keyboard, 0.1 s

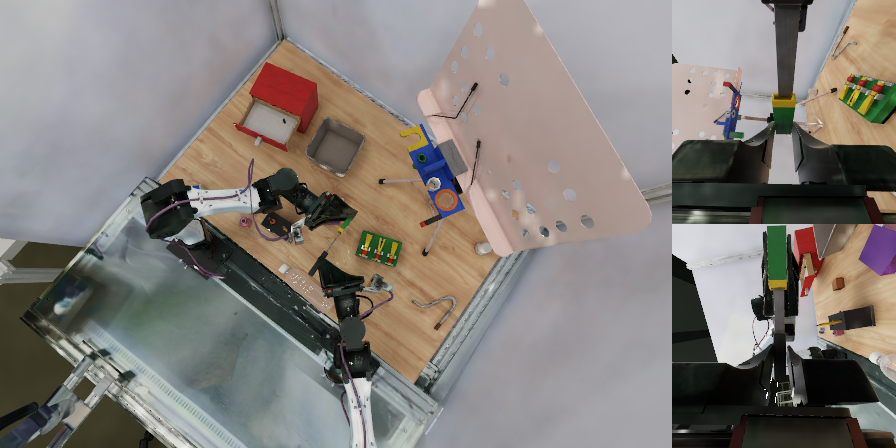R -22 822 29, -19 11 98, -10 99 -13, 19. L 43 843 151, 80 0 -60, -10 99 -13, 25. Camera 1087, 1 99 15, 100 -1 0

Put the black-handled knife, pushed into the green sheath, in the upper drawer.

R> d1 f1 w2 x19 L> x25
